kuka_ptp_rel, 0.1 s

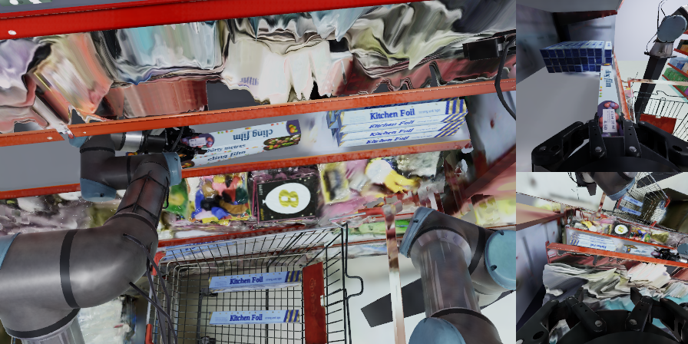R joints 42 -132 94 -76 -68 -34, 321 -391 543, 53 -1 -85, 14 99 7, 87. L joints 69 -48 95 -145 -145 -99, 590 62 55, -23 -79 -57, -96 28 0, 38. Camera 58 162 1226, 32 -16 -94, -45 -89 0

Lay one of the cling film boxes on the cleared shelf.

L: PTP_REL {A1 0.25, A2 -0.03, A3 -0.09, A4 0.29, A5 -1.23, A6 0.20}
L: GRIP(0.3)
